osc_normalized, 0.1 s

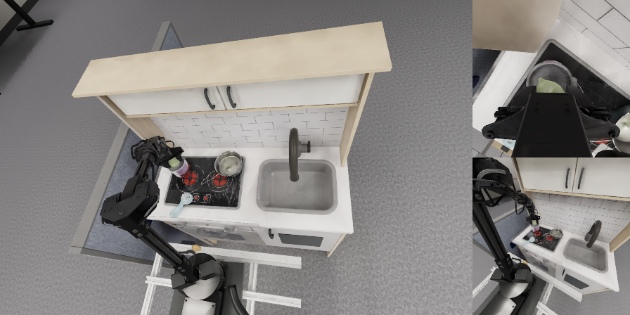R 331 185 86, 17 14 -98, 60 -80 -1, 35. Camera 5 -251 746, 44 28 -85, 15 -96 -24

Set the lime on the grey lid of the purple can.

[-0.002, 0.002, -0.001, 0.000, 0.000, 0.000, -0.07]
